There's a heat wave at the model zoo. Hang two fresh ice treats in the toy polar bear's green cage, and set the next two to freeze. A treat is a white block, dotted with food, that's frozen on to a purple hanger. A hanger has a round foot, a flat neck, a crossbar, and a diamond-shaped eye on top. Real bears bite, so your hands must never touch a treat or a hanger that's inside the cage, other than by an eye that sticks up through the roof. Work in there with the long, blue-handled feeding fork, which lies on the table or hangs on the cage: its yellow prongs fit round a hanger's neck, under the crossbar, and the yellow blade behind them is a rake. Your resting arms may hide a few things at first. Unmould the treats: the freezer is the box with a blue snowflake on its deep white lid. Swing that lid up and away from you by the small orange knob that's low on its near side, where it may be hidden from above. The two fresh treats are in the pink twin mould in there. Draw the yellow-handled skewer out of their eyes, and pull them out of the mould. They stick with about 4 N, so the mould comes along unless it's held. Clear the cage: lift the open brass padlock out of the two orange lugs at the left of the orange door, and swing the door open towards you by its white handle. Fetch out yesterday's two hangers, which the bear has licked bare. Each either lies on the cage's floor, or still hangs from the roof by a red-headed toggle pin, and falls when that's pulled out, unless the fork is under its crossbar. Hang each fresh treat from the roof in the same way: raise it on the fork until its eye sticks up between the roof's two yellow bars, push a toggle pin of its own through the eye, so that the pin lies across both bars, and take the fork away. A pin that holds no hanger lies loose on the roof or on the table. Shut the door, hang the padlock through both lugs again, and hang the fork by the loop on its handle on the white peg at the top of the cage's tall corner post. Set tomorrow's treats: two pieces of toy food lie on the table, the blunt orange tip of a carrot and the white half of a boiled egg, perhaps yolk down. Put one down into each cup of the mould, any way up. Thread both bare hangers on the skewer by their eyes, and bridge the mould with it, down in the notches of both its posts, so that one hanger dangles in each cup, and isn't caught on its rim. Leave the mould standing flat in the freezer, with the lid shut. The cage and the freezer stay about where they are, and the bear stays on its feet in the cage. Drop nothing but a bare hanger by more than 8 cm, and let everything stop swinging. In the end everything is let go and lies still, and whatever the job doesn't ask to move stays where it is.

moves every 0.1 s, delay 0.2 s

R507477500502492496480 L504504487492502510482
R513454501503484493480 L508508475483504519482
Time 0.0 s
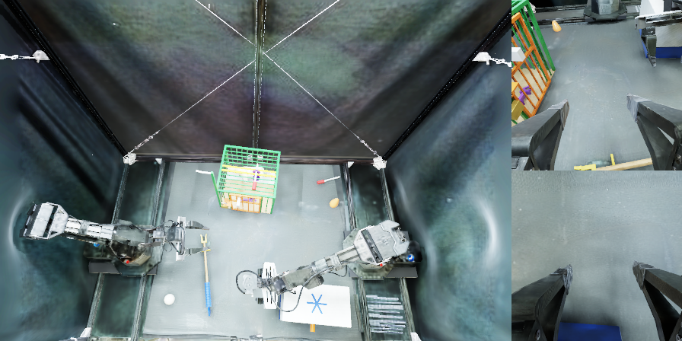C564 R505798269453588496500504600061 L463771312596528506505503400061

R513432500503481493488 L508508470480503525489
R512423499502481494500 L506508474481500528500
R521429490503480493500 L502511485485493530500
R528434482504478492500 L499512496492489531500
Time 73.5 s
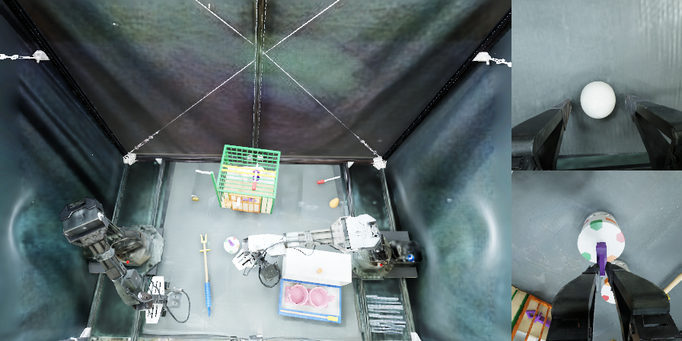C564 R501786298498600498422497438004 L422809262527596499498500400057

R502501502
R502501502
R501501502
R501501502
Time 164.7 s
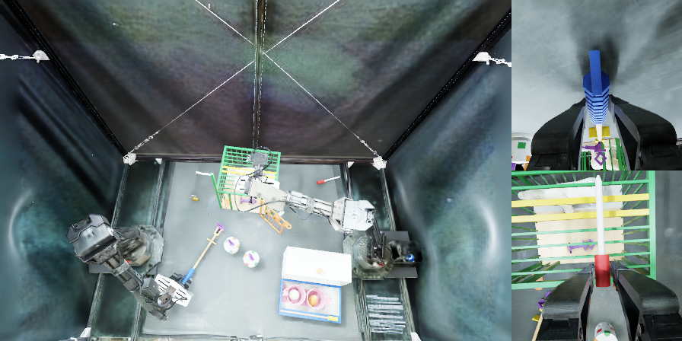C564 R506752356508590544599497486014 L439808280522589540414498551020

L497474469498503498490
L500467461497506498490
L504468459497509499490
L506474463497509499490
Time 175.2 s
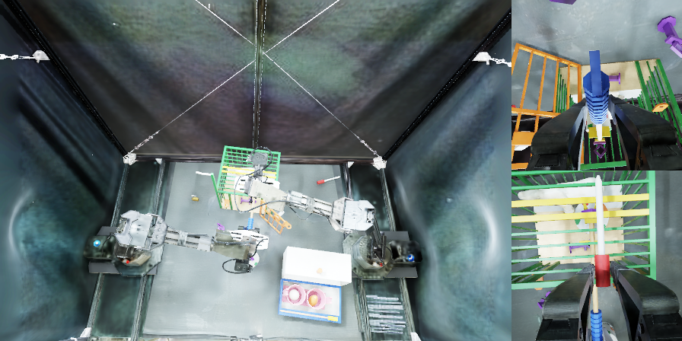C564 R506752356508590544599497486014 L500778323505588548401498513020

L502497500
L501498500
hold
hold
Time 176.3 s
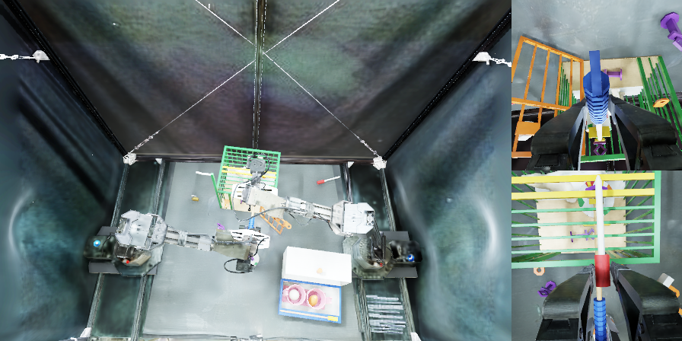C564 R503752349507590544599498489014 L501775323505587548401500512020

R501513495 L500490497
R502516500501501499490 L500490497
R502515502 L500489497
R503512502 L500490497
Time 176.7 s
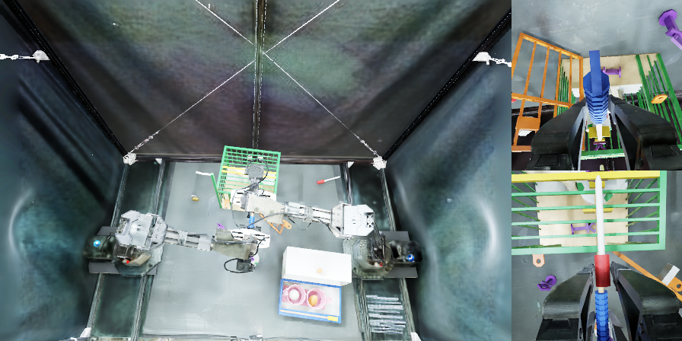C564 R502755346507590544599498488014 L501774323505587549401499512020

R503509502 L500491497
R503504501 L500490497
R503502500 L500488497
R503501500 L500487497
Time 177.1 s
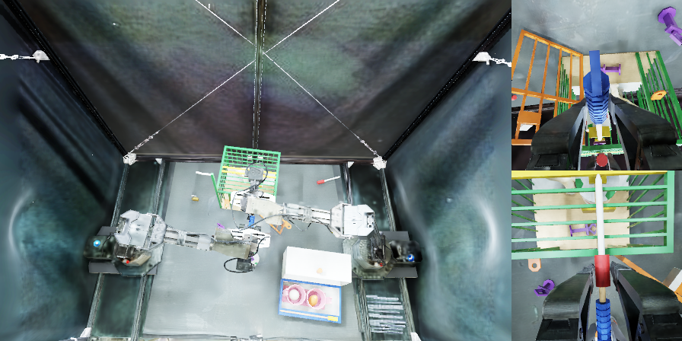C564 R502759346507589545599498488014 L501772323505587549401499512020

R503501500 L500490497
R503501500 L500492497
R503501500 L500494497
R503501500 L500496497
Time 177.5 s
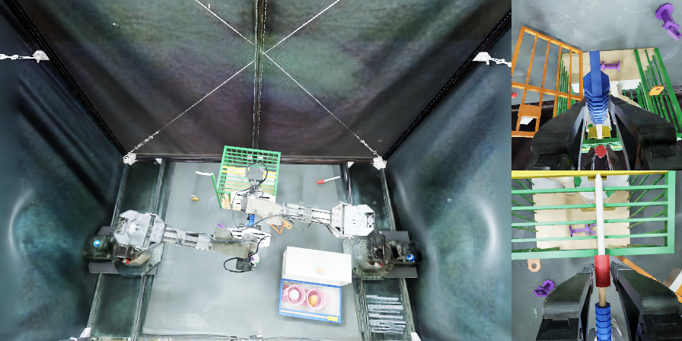C564 R502759346507589545599498488014 L501769323505587549401499511020

R502500500 L500496497
L500496497
L500497498
L500498498
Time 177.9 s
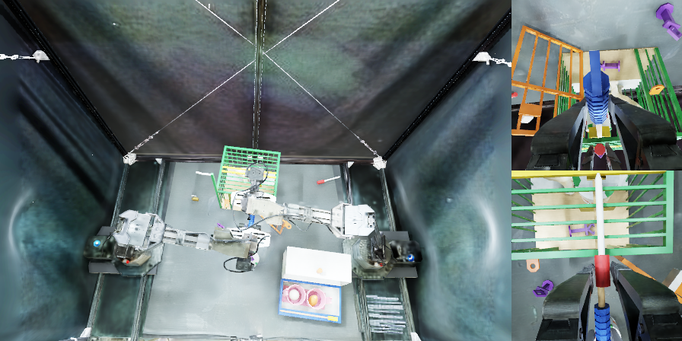C564 R503759346508589545599498488014 L501769323505587549401499512020

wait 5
R501500504500501500490
R502500509
R503500513
R503501514
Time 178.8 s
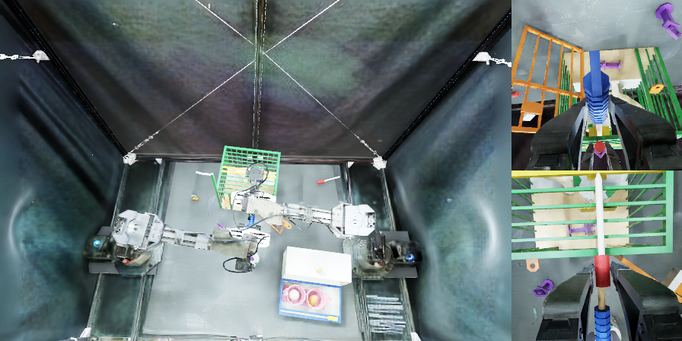C564 R503759346508589545599498488014 L501768323506587548401500512020

R503501517
R503500519
R503500517
R503500515
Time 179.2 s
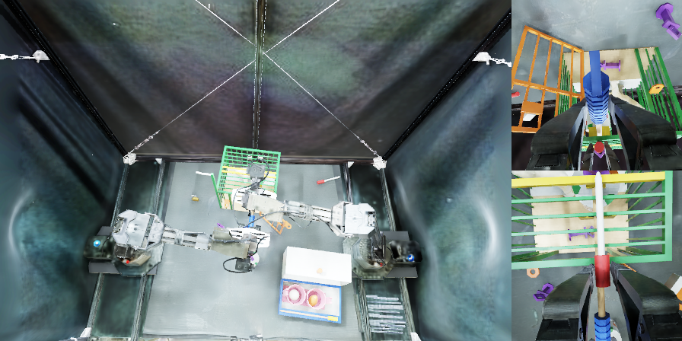C564 R504760349508589544599498487014 L501768323506587548401500512020

R502500514
R502501514
R502500513
R501501513
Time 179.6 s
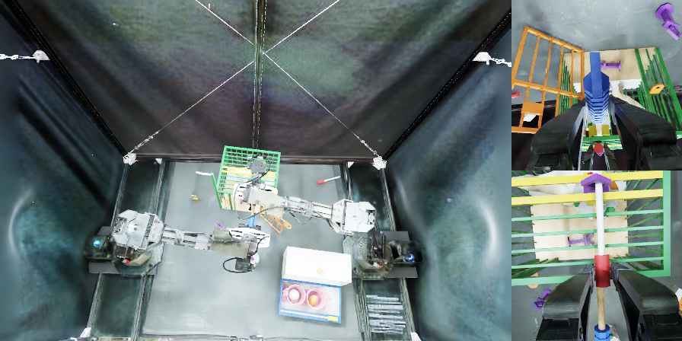C564 R505760353508590544599498486014 L501768323506587548401500513020

R500501512
R499501512
R499501510
R498501508
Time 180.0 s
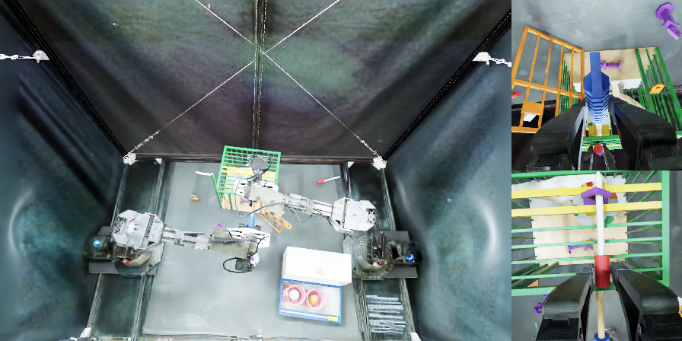C564 R505760356508590544599498486014 L501768323506587548401500513020

R498501506
R497501505
R498501505
R498501505
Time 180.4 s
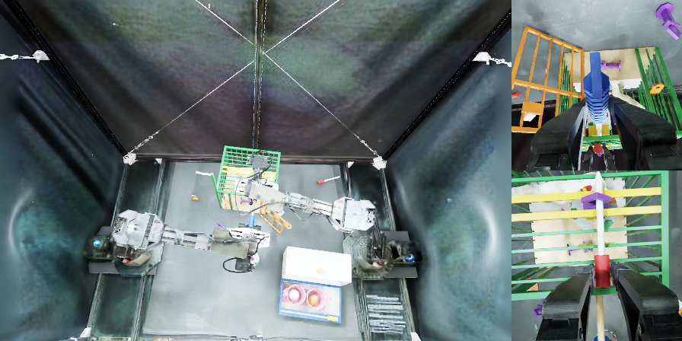C564 R505760357508590544599498486014 L501768323506587548401500513020

R498500505
R498500503
R499500502
hold
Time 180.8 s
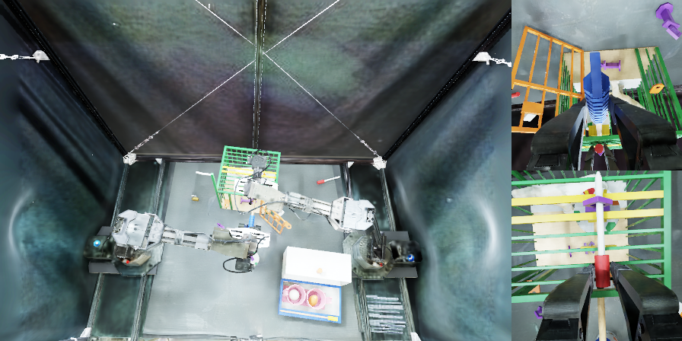C564 R505760358508589544599498486014 L501768323506587548401500513020

hold
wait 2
R500500499500500500517 L500508500
R500500499500499500517 L500515500
R500500499500499500513 L499515499500501501490
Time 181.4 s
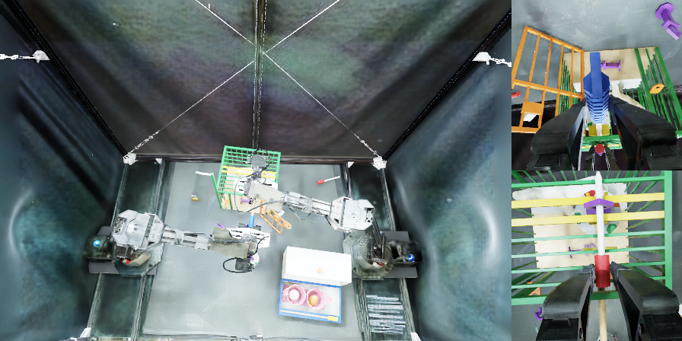C564 R505760358508589544599498486015 L501768323506587548401500513020

L499513498
L498511498
L498510497
R500490499 L498509491
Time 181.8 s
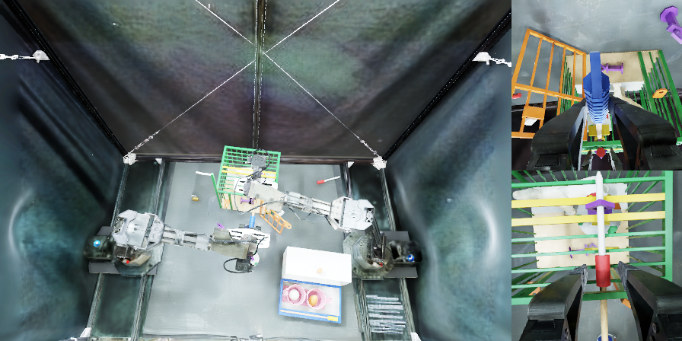C564 R505760358508589545599498487030 L501770323508587548401501513020

R501481500 L497509487
R500472500 L496508481
R499471499 L494508478500501503490
R499482500 L490507483
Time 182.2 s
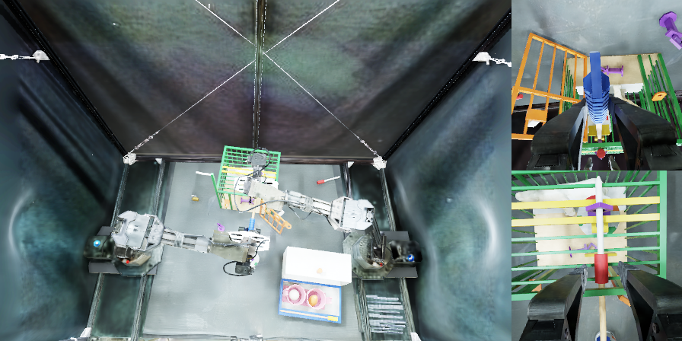C564 R505756358508589544599497488030 L501771320508587548401502513020

R499492500 L487508490
L482507495500502502490
L480504496499505501490
L476503491499509501490
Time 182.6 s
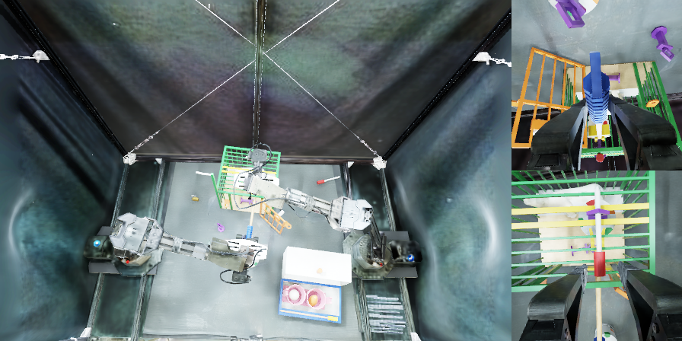C564 R505750358508589544599498487030 L498772314507587548401500515020

L472505487500512501490
L467505482500514501490
L465505479500514501490
L472506484500510501490
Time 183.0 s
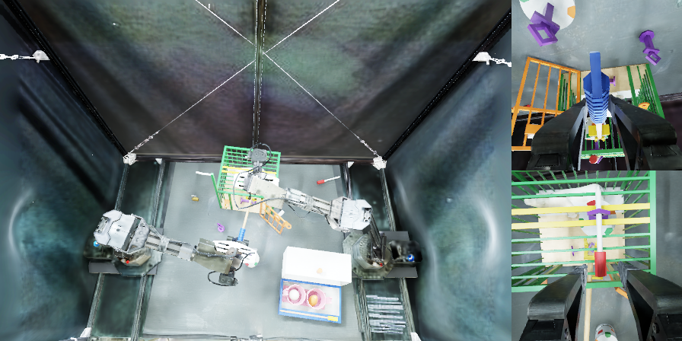C564 R505750358508589544599498487030 L490772310512588546403501524020

L473507483501509502490
L474507483501508502490
L475506482501507502490
L481507485501506502490
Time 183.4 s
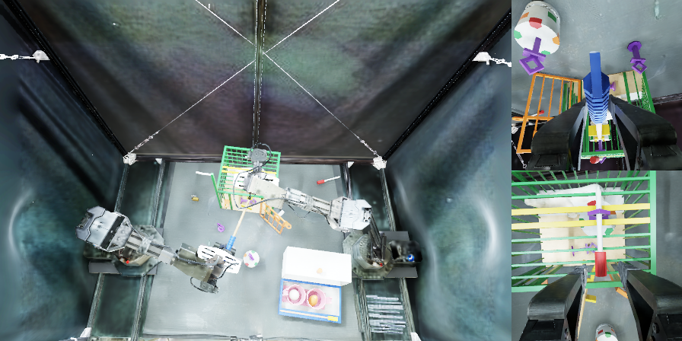C564 R505750358508589544599498487030 L480772304519588544407501537020

L484507489501504502490
L486507492
L487507493
L489507494
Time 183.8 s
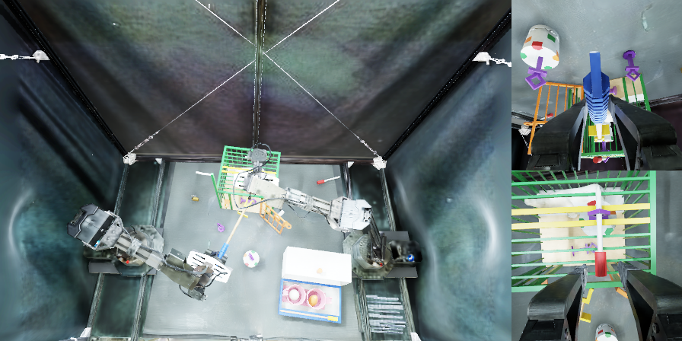C564 R505750358508589544599498487030 L475772298522588543410502543020

L490507495
L490507495
L490508495
L490508495501501503490
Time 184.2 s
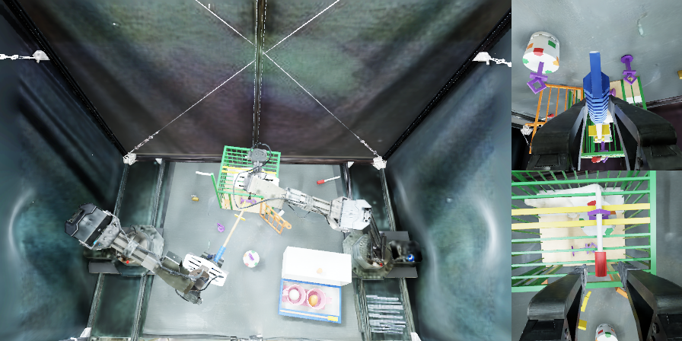C564 R505750358508589544599498487030 L472772295523587543410502544020

L492508497501501503490
L494507499
L496507501
L497507501
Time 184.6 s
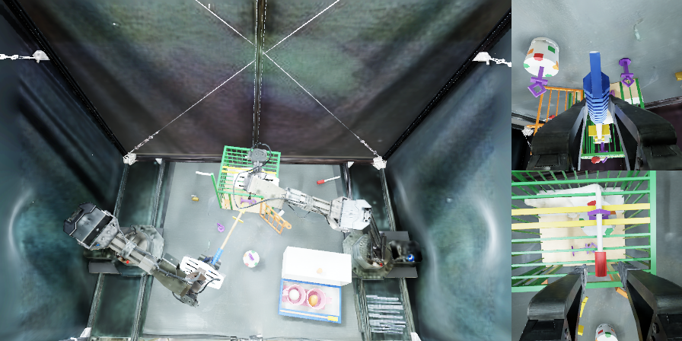C564 R505750358508589544599498487030 L470772293523588543410502545020

L497507501
L497507501
L497507501
L498506501
L499503500
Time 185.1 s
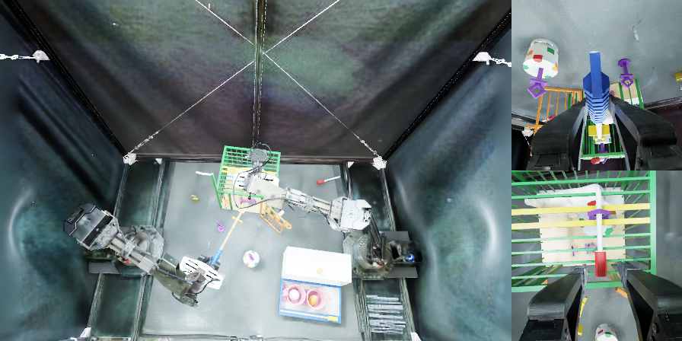C564 R505750358508589545599498487030 L469773293522588543410501545020

hold
hold
hold
R514500505500505500500 L487500495500503500490
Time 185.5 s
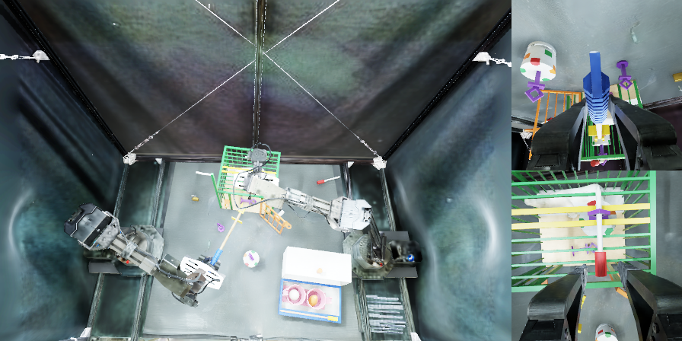C564 R505750358508589545599498487030 L469774293521588543410500544020

R528500510500509500500 L473500490500507500490
R539498515500512500500 L466498486500509499490
R543495517501513501500 L471498476500510499490
R544496515500513501500 L478498469500509499490
R543497514500513500500 L482499464500509499490
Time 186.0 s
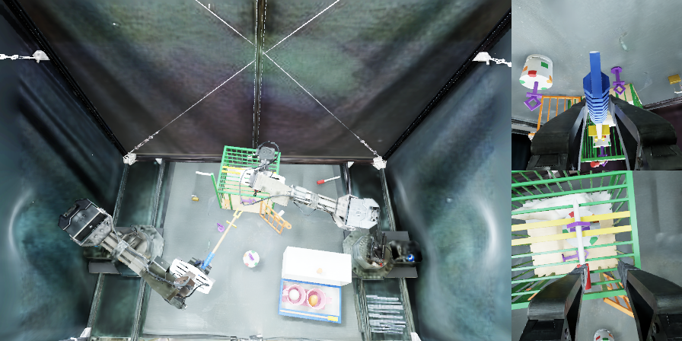C564 R513751362513589543597497478030 L461774289524588542414499551020

R543498514500513500500 L484501462500509499490
R543499513500513500500 L486504462500509499490
R543499513500513500500 L488505461500509499490
R543500513500513500500 L493512463499509499490
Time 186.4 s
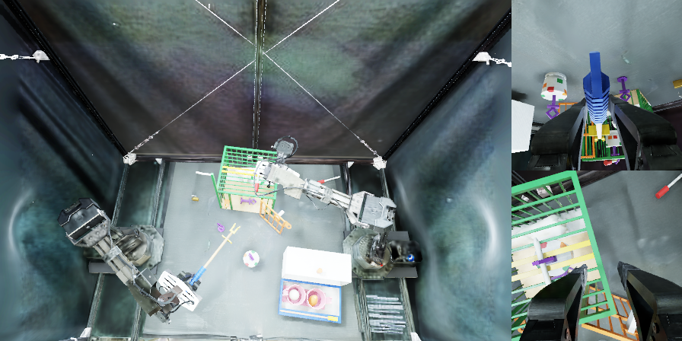C564 R527750367519589541593498463030 L454775277529587540420499560020

R543501513500513499500 L496520466499509499490
R543501513500513499500 L498525467499509499490
R543505513500513499500 L499527470499509499490
R543508513500514499500 L499529472500509499490
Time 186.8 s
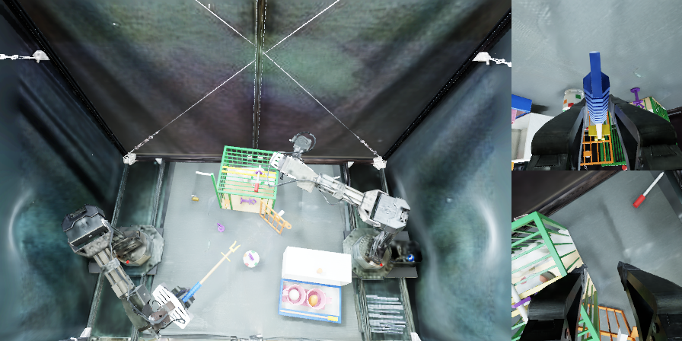C564 R541749372525589539586498449030 L450781265533587537427499568020

R542511512500514499500 L500529475500509499490
R537519510500514499500 L506524489500506499490
R533528508500514499500 L513518502500503500490
R529532507500514499500 L517515510
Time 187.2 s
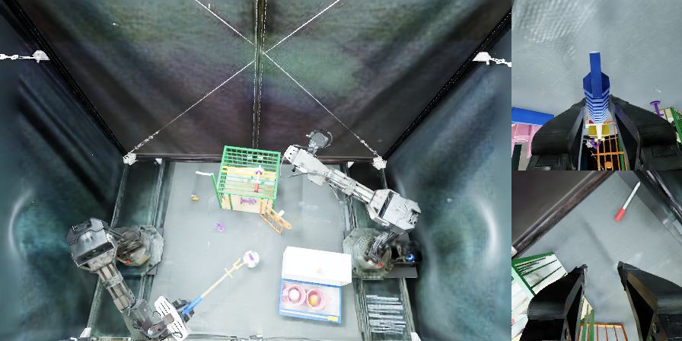C564 R554752377531589534577498436030 L450791255538587533435500576020

R526535506500514499500 L513509510
R524537505499513499500 L507504506
R522540504499512499500 L502500502
R521543504498513498500 L501500502
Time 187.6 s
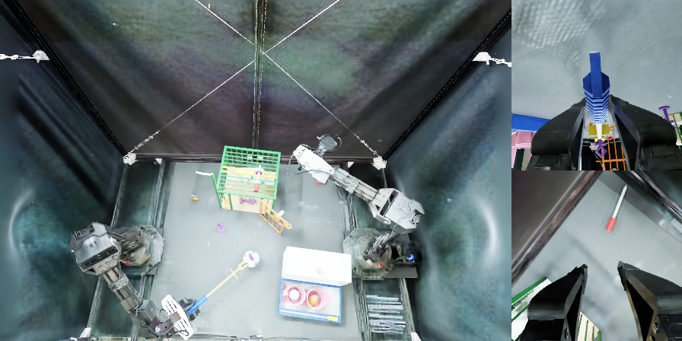C564 R563761381536588530565500424030 L454796257538587532435500576020

R521545503498513498500 L501500502
R521545502498513498500 L502500501
R522545502498513498500
R522545502498513498500
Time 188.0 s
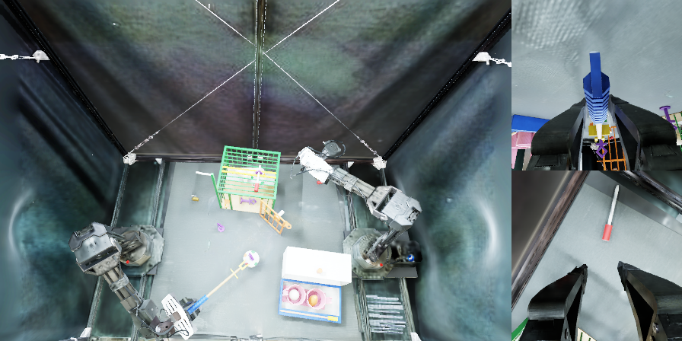C564 R569774383539588525553501415030 L454796257538587532436500577020

R521543502498512498500
R516531500497508497500
R515527498497507497500
R514525498498506498500
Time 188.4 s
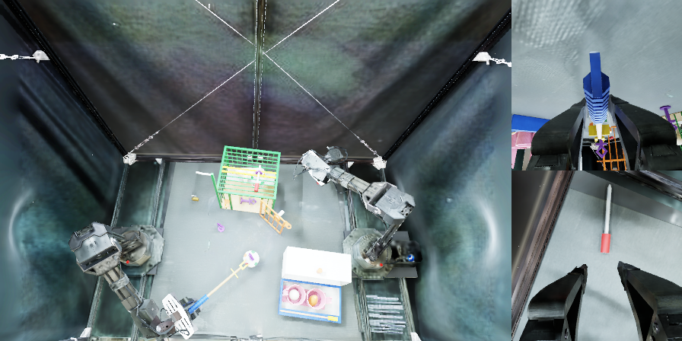C564 R575786386542589520540501408030 L454796257538587532436500577020

R514524498498506498500
R513521497498506498500
R512519496498505498500
R511517495498504498500
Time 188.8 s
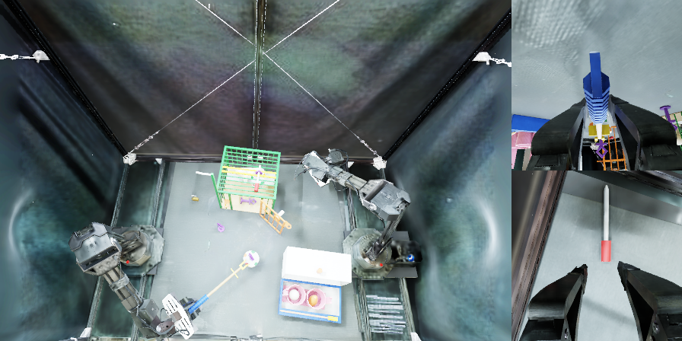C564 R577792387544588517534501406030 L454796257538587532436499577020

R511515496497504498500
R511515496497504497500
R511514496498504498500
R509514495498504498500
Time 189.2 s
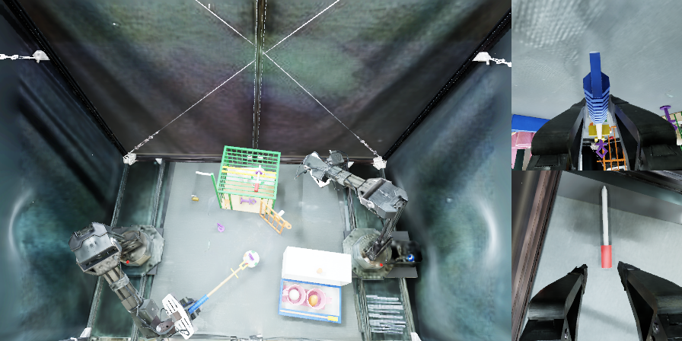C564 R579796387544588515531501405030 L454796257538587532436499577020

R508511495498503498500
R508509494497502498500
R507507494497501498500
R507507494498502498500
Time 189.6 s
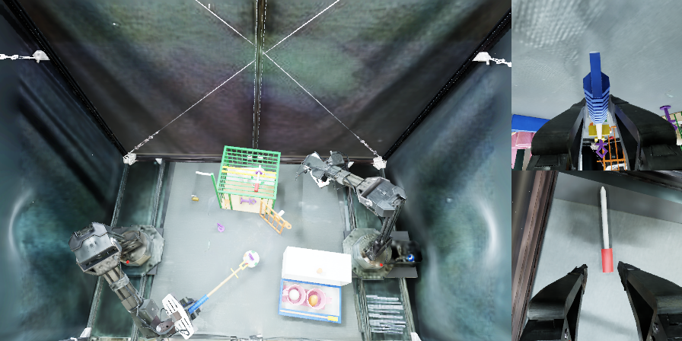C564 R580798388545588514528501404030 L454796257538587532436499577020

R507507494498502498500
R507507494497501498500
R505505495
R503503496
R502502497
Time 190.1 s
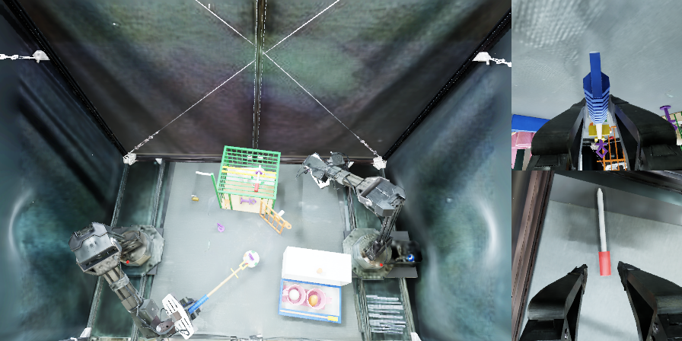C564 R581799387546588513528499404030 L454796257538587532436499577020

R501501499
hold
hold
hold
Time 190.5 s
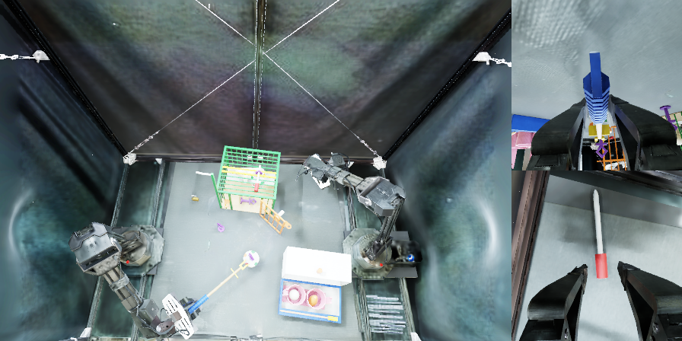C564 R582800386546588511527498404030 L454796257538587532436499577020

hold
R499508500 L502502505
R499516500501498500500 L504504508
R500515500 L503505509
R500514500 L504503509
R501514500 L505501508
R501510499 L504501507
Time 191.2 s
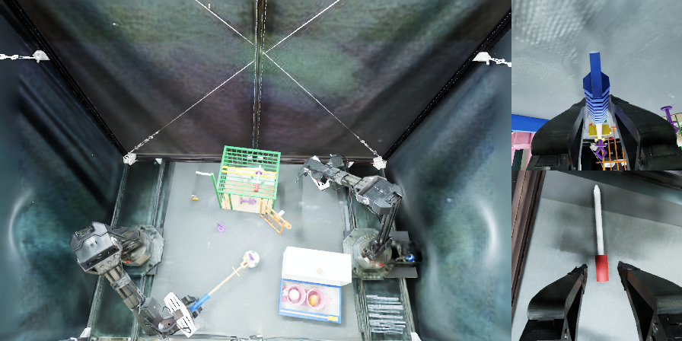C564 R582804386546588512529498404030 L456797259538587532436500577020

R500509499 L503500506
R500509499 L503500505
R500510500 L503500505
R500507499 L502500504
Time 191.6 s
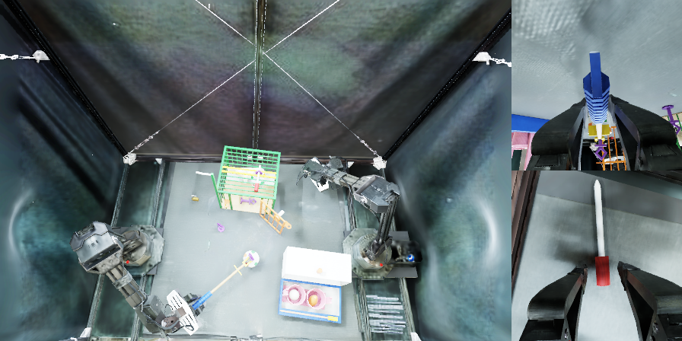C564 R582808386546588512529498404030 L457797260538587532436500577020

R500504499 L501500504
L501500503
L501501504
L502500504
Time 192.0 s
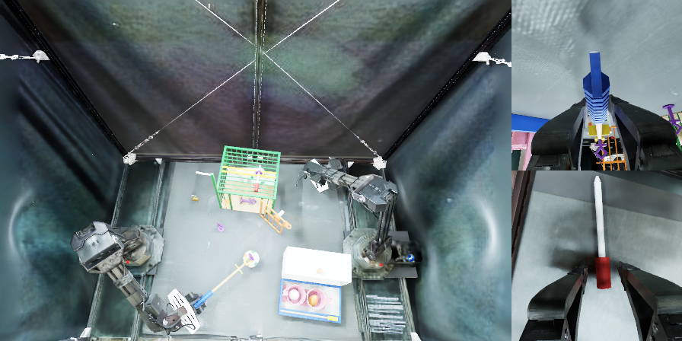C564 R582810386546588512529498404030 L458797261538587532436500577020

L502500505
L501501505
L501500504
L501500503
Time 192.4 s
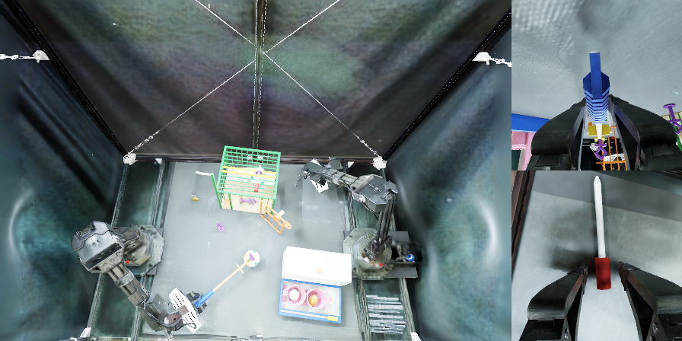C564 R582810386546588512529499404030 L459797262538587532436500577020

L500500503
L500500503
L500500502
L500500502
